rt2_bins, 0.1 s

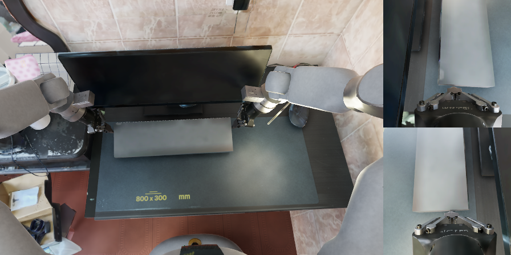R 510 -159 60, -2 36 -93, 100 0 -2, 0. L 510 292 63, -2 -36 -93, -100 -1 2, 0. Camera 92 16 992, 41 -2 -91, -5 -100 0

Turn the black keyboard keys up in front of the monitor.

0 125 128 131 128 123 128 255 124 128 131 128 123 128 255
